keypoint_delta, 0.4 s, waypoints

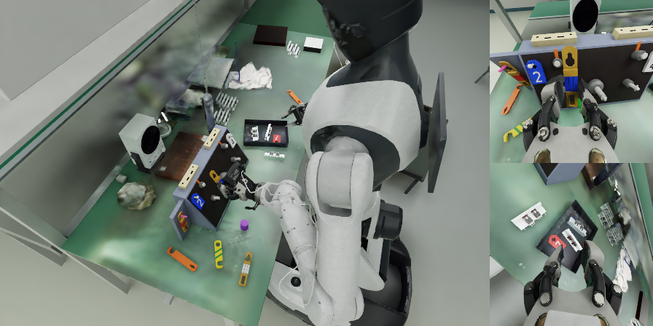R 184 867 924, -82 57 -8, -45 -55 70, 35. L -81 820 546, -86 29 42, 44 0 90, 24. Camera 995, 0 79 62, 100 0 0

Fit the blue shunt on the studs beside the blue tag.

R500500500502502497498498503 L494515493482498464505498505
